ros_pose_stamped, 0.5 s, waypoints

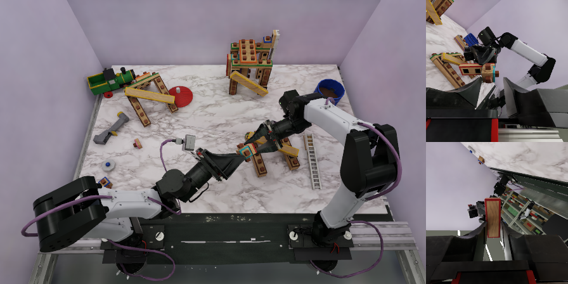R 236 -72 191, -27 88 -39, -72 -46 -53, 31. L 190 -23 222, 67 -72 19, -49 -23 84, 52. Camera -107 49 848, 48 -1 -88, -1 -100 0
right_pose: {position: {x: 0.2360, y: -0.0724, z: 0.1909}, orientation: {x: -0.790, y: 0.271, z: 0.323, w: 0.446}}
right_gripper: {position: 0.0312}
left_pose: {position: {x: 0.1900, y: -0.0231, z: 0.2221}, orientation: {x: 0.633, y: 0.067, z: 0.462, w: 0.617}}
left_gripper: {position: 0.0519}

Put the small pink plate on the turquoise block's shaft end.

right_pose: {position: {x: 0.2359, y: -0.0725, z: 0.1905}, orientation: {x: -0.790, y: 0.271, z: 0.323, w: 0.446}}
right_gripper: {position: 0.0000}
left_pose: {position: {x: 0.1734, y: 0.0223, z: 0.2233}, orientation: {x: 0.650, y: 0.072, z: 0.459, w: 0.601}}
left_gripper: {position: 0.0505}
